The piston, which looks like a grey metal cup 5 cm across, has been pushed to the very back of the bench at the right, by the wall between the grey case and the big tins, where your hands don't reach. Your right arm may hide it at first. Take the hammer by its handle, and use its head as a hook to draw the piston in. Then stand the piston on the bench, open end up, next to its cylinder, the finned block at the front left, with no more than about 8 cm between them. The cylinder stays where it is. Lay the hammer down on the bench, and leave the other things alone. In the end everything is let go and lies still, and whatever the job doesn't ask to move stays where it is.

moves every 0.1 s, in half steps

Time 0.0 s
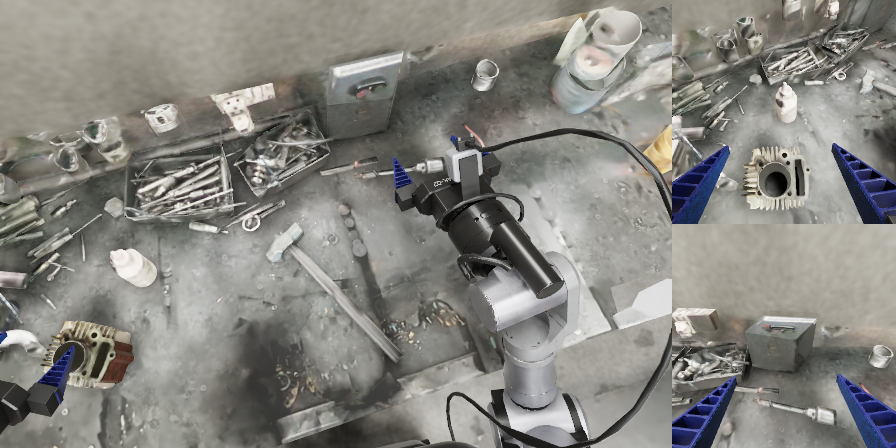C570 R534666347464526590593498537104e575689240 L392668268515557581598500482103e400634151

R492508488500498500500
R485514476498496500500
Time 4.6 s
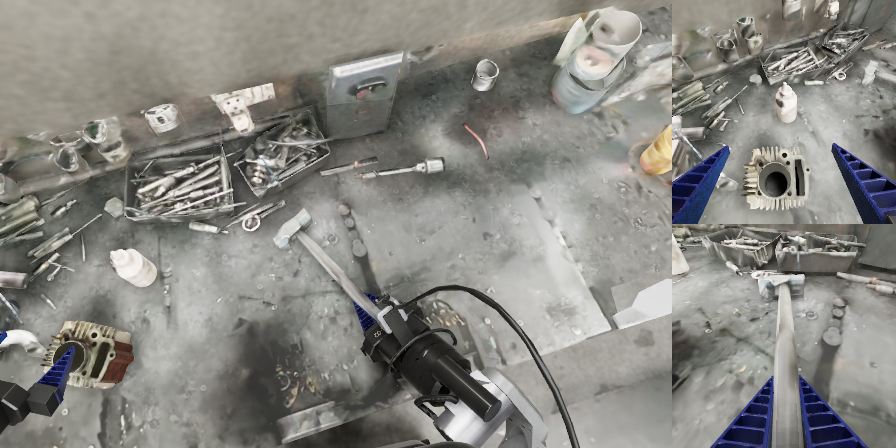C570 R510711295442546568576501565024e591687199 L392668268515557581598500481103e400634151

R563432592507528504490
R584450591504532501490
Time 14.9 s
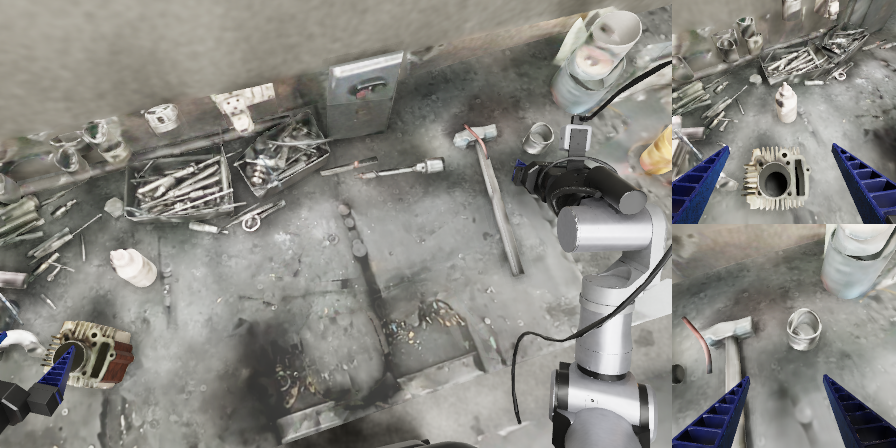C570 R597699358503564577600501495076e594678247 L392668268515557581598500481103e400634151

R542490575480512499507
R528496549485508501505
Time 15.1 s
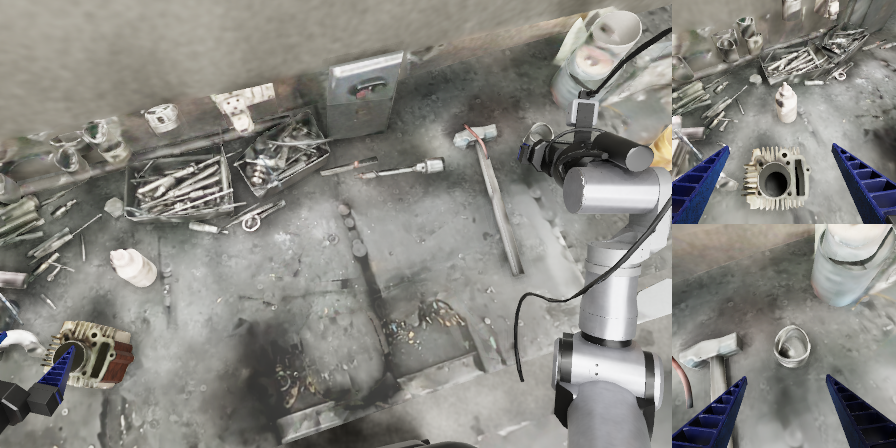C570 R601699366506569572600500491082e594670258 L392668268515557581598500481103e400634151

R518494531492506500500
R507500514
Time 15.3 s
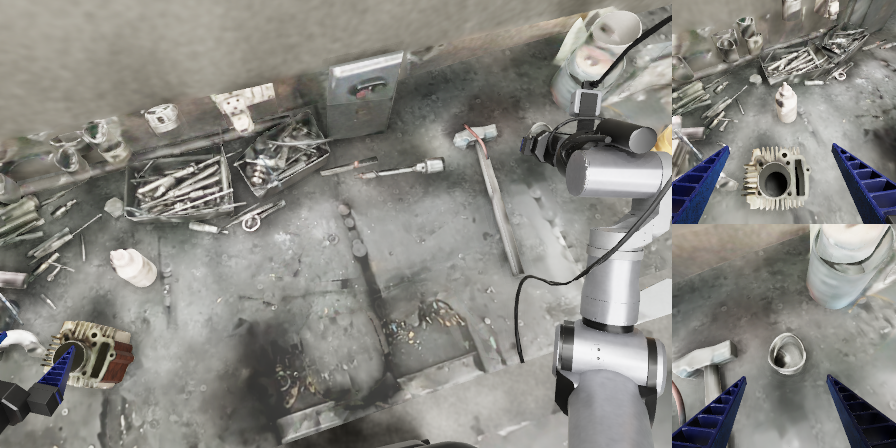C570 R603698370508572569599500488084e593665263 L392668268515557581598500481103e400634151

R503496507
hold
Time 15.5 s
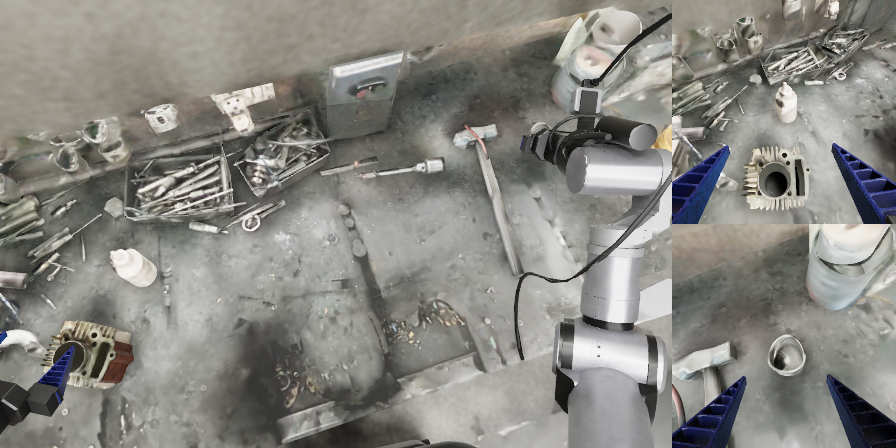C570 R603698370508572569599500488084e593665263 L392668268515557581598500481103e400634151

hold
hold
hold
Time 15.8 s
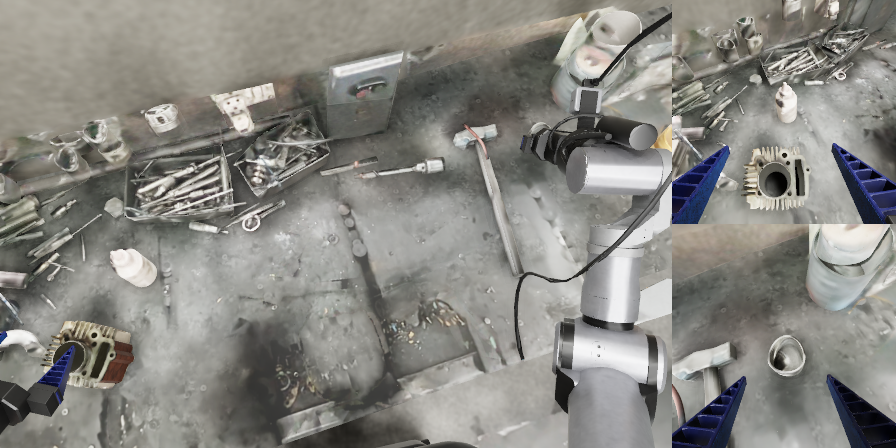C570 R604698370508572569599500488084e593665263 L392668268515557581598500481103e400634151

hold
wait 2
R500518508
